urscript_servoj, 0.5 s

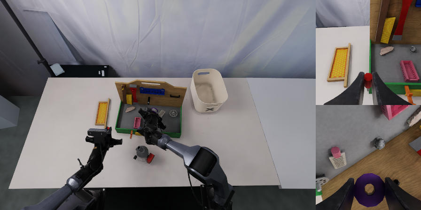R joints 52 118 -79 -63 43 -46, 407 0 132, 77 -4 -63, 42 79 46, 41. L joints -31 66 -18 -64 -25 49, 297 218 180, 89 -7 -46, -9 -100 -2, 10. Camera -7 -1 988, 48 -3 -88, -2 -100 2
servoj([0.9150, 2.0624, -1.3857, -1.1081, 0.7516, -0.7967]) # right
rq_move(151) # right
servoj([-0.5449, 1.1560, -0.3186, -1.1103, -0.4396, 0.8491]) # left
rq_move(229) # left

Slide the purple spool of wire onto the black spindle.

servoj([0.9357, 2.0735, -1.3764, -1.2782, 0.6845, -0.9947]) # right
rq_move(255) # right
rq_move(255) # left
